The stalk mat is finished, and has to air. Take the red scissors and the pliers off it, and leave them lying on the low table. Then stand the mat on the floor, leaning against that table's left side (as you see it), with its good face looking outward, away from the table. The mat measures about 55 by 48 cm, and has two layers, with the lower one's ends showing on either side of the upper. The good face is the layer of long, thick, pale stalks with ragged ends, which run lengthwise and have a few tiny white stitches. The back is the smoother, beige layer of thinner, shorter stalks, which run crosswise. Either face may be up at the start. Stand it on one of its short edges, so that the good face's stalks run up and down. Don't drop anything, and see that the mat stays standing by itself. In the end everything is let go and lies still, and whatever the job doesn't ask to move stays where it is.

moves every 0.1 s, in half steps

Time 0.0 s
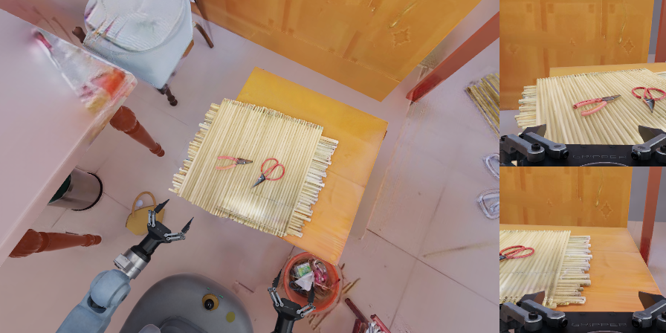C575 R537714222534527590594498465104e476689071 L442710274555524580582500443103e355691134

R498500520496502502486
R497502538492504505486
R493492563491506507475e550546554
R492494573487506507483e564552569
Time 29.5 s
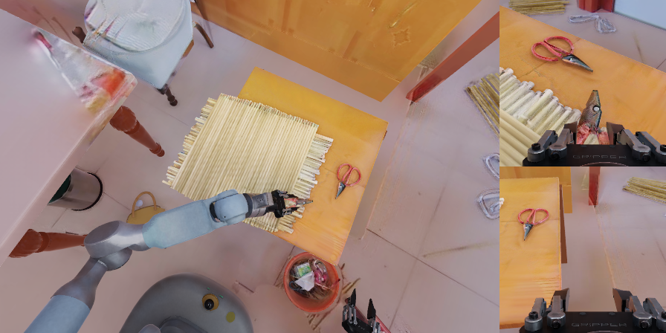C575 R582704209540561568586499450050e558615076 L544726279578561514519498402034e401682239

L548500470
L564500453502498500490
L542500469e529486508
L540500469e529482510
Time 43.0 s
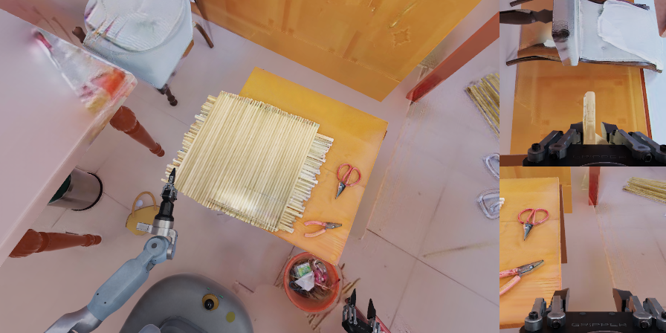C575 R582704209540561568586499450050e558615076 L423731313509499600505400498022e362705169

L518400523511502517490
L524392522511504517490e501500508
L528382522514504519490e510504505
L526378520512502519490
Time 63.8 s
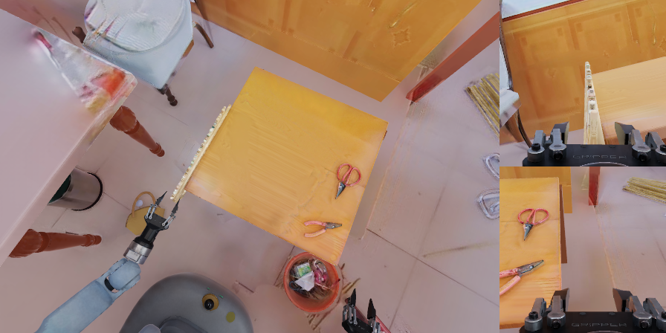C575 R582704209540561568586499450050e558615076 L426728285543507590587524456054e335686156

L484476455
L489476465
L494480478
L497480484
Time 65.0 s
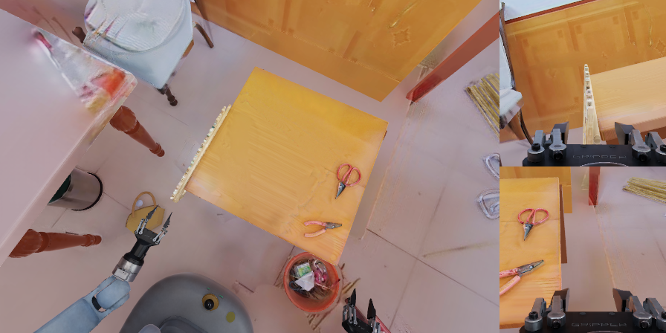C575 R582704209540561568586499450050e558615076 L421725273543508590587524456054e330678148

L502486502
L502486502
L502486502
L504486504
L504488504
L504488504
L504486504
L504486502
L504486502
L504488502
L504488502
L504488502
L504488502
L504488502
L502490502
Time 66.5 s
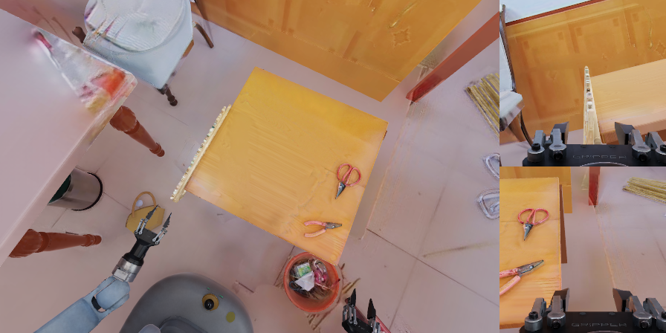C575 R582704209540561568586499450050e558615076 L421724273543507590587524456054e330678148

L502494502
L500496502
L500496502
L500496502
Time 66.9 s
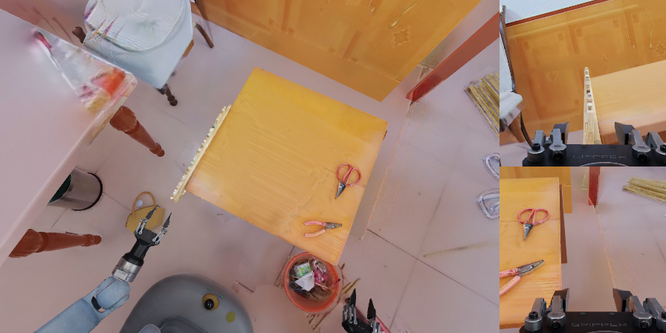C575 R582704209540561568586499450050e558615076 L421724273543507590587524456054e330678148

hold
hold
hold
hold
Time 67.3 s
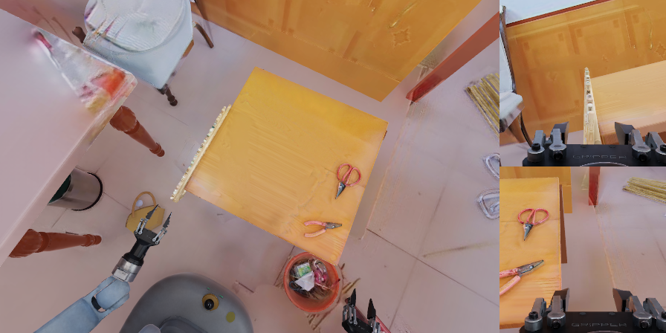C575 R582704209540561568586499450050e558615076 L421724273543506590587524456054e330678148

done
